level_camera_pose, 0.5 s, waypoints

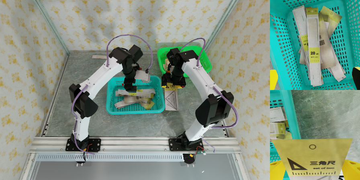R 216 674 412, -2 100 1, 100 2 -5, 73. L 6 652 418, 30 95 2, -14 7 -99, 92. Camera 855, 0 87 50, 100 0 0
R554668353498600501600502495073 L502663355530595502486507401092

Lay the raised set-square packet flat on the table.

R569685351495600495600505497067 L501672355526597502487505401049
